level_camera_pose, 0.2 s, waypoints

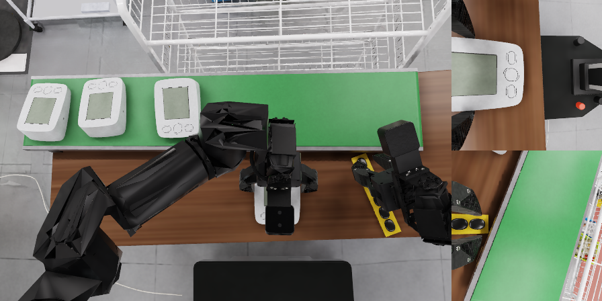R 199 820 127, -15 88 45, 94 -1 34, 30. L 11 846 67, -1 98 -21, -100 -1 2, 97. Camera 905, -12 98 19, 99 12 0
R550705282485588545594499534030 L503711267499598479400499502097

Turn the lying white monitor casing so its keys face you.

R549710282484588544594500534031 L503704268499598479400500502098
